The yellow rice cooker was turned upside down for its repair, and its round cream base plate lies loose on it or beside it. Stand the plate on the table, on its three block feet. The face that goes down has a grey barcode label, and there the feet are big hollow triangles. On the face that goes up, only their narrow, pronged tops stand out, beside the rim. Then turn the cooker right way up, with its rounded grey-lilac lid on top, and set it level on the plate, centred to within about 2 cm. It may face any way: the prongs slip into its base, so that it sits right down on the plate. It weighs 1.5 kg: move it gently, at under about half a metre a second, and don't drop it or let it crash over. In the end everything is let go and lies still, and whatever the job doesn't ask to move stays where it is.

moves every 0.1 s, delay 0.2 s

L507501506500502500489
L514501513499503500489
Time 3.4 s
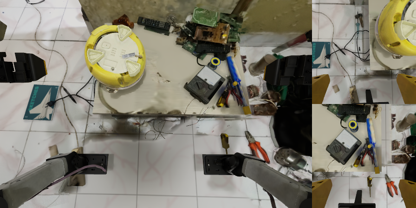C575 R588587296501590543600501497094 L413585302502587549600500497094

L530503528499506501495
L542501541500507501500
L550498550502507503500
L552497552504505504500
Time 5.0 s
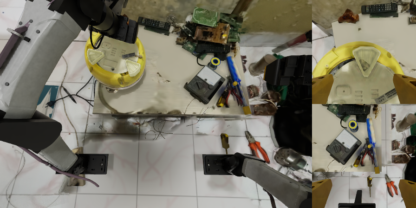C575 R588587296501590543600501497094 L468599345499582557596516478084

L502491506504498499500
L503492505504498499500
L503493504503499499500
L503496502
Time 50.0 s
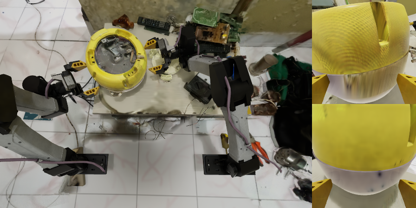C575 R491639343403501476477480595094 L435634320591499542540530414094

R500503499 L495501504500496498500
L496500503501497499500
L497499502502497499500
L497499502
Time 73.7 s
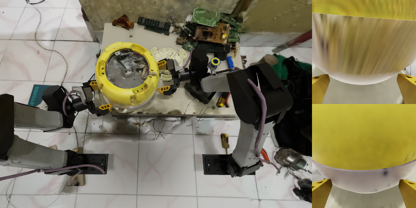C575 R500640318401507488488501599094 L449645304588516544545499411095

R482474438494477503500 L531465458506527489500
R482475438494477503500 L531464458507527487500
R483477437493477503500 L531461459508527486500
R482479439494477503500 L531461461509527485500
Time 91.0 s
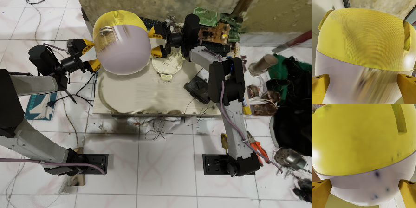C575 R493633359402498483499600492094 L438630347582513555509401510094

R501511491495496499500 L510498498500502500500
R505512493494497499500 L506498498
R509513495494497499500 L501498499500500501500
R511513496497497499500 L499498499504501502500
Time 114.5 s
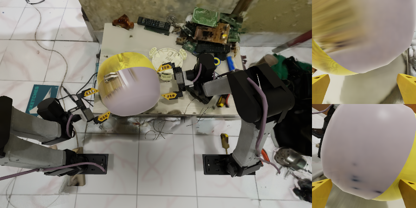C575 R504635311403501476480446581094 L444644296587509549535559427094

R499503507548504511500 L506477495548511519500
R498504507548504511500 L508478496549511519500
R496502507546504511500 L510482497546511517500
R496502507543505510500 L511485496541511515500
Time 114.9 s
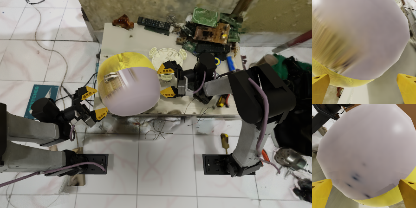C575 R504634312403501477489411544094 L444638296589504545516591462094

R497505507531505507500 L511492496528510511500
R498506507522505505500 L509496497519508508500
R499506507513504503500 L507496499514506505500
R499507507506504501500 L505494501512505504500
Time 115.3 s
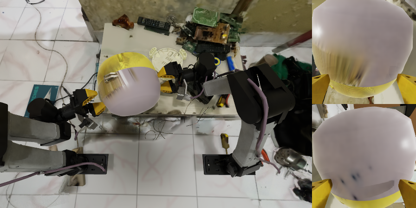C575 R502633312402501478498400508094 L446634295592502540502600491094

R500508506502504500500 L504496501507504502500
R500508506500504500500 L504498501504504501500
R500508506498504499500 L504498501504504501500
R500509506497504499500 L504498501503504501500
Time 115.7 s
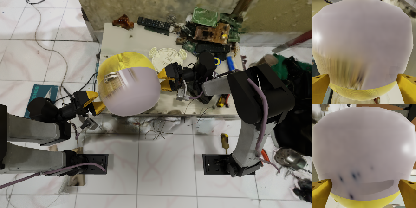C575 R502633312402501478500400499094 L446633295592501539499600498094

R500508505497503499500 L503499500502503500500
R500507504498502499500
R501507502
R501507501
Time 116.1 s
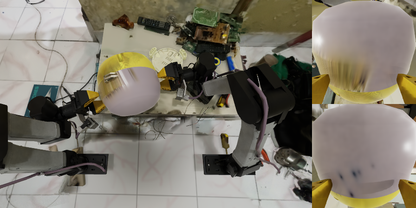C575 R502633313402501481499400500094 L447632295593501536498600504094

R501506501
R501505500
R501502500
hold
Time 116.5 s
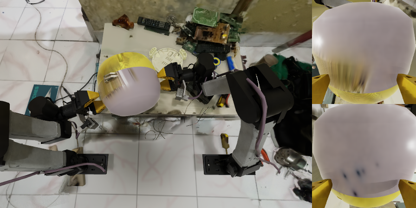C575 R502635313402501481499400501094 L447633295594501535499600502094

hold
hold
R499499502498502500500 L503500501499501500500
R498499504497504500500 L507500502499502500500
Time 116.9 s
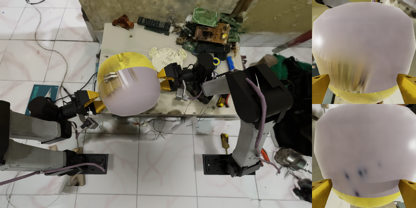C575 R502635313402501481498400501094 L447633295594500535499600501094

R497500503497503500500 L508500503499502501500
R496502501496502499500 L506500503
R494502497497500499500 L505498503503500502500
R492501495 L505499503504500502500
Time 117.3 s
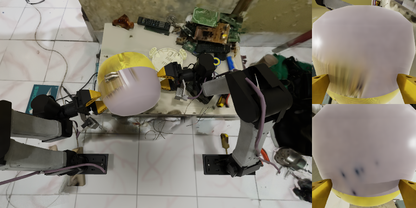C575 R502634315401501484499400501094 L449633295595501532500600497094

R488500491499497500500 L506499504504500502500
R485500487499496500500 L507499504503500502500
R481500482498494500500 L508499505503500502500
R477500478498492500500 L509499505504500502500
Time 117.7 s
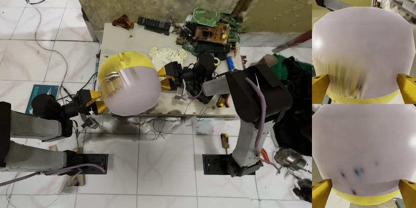C575 R502634315401501485499400502094 L450633295595501531500600498094

R476501476498491499500 L509499505504500502500
R474502473498490499500 L509499505503500502500
R473501473497489499500 L508498506501500502500
R473501474495488499500 L507497508500499502500
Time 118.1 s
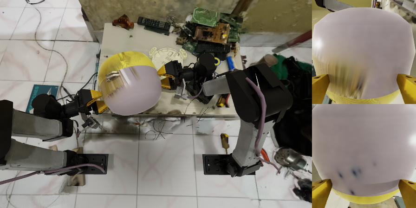C575 R502634316401501486499400502094 L450633295595501531500600498094

R471499480490487498500 L507495513497497501500
R469499485486487497500 L506494517493496501500
R467497488481486495500 L504492523488495500500
R466495489479486495500 L503490526487494500500
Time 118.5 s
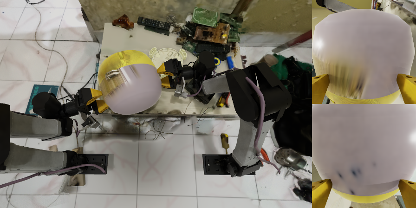C575 R502634319401501486498400508094 L450632296595501530501600493094

R465494487480485496500 L503491526486494500500
R465492486480485496500 L503491527485494500500
R464489485479485495500 L503491527485495500500
R464486484479485495500 L503490526486496501500
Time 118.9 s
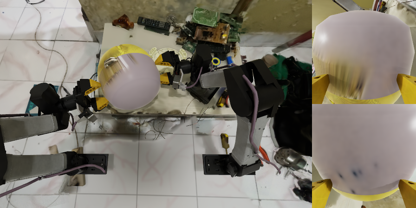C575 R500635327401501486495404528094 L449630303594504533505596472094

R463483482481485496500 L504490525486497501500
R462481482481485497500 L504489525486498501500
R461480482481485497500 L505491525485498501500
R460480481480484497500 L505492526485499501500
